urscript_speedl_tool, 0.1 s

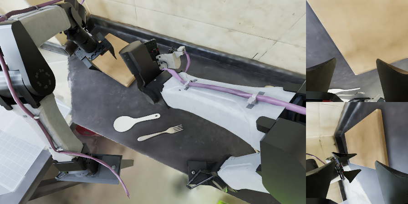R -71 408 342, -7 47 88, 30 85 -43, 87. L -231 495 407, 13 97 20, 75 -23 62, 86. Camera 548, -3 92 39, 100 4 0

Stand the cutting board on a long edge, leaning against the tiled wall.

speedl(in_tool([-0.072, -0.001, 0.047, 0.11, 0.11, 0.21]), a=5) # right
rq_move(0) # right
speedl(in_tool([0.001, 0.006, 0.016, 0.00, 0.05, -0.35]), a=5) # left
rq_move(1) # left
